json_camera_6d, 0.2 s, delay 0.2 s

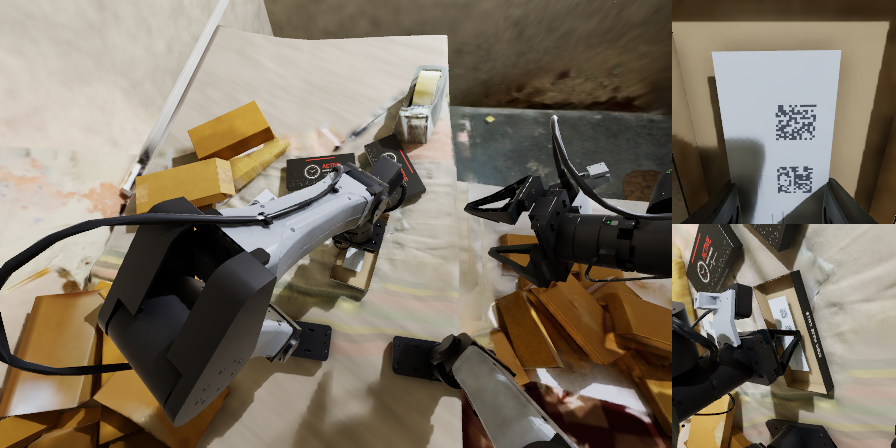R 230 10 356, -49 -7 87, 60 70 39, 98. L 54 44 557, 10 38 92, 94 26 -21, 41. Camera 565, -8 -36 -93
{"right": {"position": [0.230, 0.010, 0.356], "rotation": [0.636, -0.712, 0.299, 0.598, 0.699, 0.393], "gripper": 0.098}, "left": {"position": [0.054, 0.044, 0.557], "rotation": [0.314, -0.889, 0.332, 0.944, 0.256, -0.207], "gripper": 0.041}}

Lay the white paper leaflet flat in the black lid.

{"right": {"position": [0.230, 0.010, 0.356], "rotation": [0.635, -0.713, 0.299, 0.598, 0.698, 0.393], "gripper": 0.098}, "left": {"position": [0.057, 0.049, 0.558], "rotation": [0.328, -0.883, 0.335, 0.939, 0.267, -0.215], "gripper": 0.039}}
